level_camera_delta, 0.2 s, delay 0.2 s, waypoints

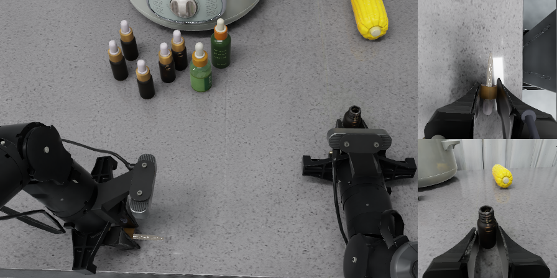R 184 668 411, 4 26 97, 100 0 -4, 21. L -123 675 261, 36 93 -3, -9 0 -100, 19. Camera 690, -2 86 51, 100 2 0

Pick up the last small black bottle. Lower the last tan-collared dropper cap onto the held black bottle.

R500494500500501500492 L500488500500499501491
